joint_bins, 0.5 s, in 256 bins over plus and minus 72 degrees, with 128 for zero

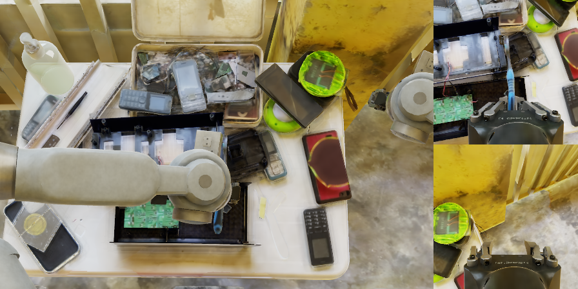R joints 14 27 -68 107 147 -13 70, 491 -334 127, 31 -16 -94, -46 -89 0, 59. L joints 155 55 -99 -123 -159 5 -65, 331 20 128, 16 -14 -98, -18 -98 11, 15. Camera 89 40 1244, 29 -1 -96, -4 -100 0

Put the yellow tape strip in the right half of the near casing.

131 130 124 131 130 131 128 65 123 110 133 132 139 157 138 0
